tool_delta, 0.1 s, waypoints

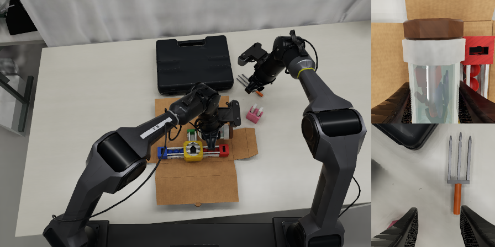R 222 777 474, -13 98 12, 72 1 69, 40. L 70 805 313, 15 99 -3, 3 -3 -100, 40. Camera 868, -2 92 39, 100 2 0

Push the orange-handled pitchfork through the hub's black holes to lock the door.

R495532516498495505499 L502495494504498499460
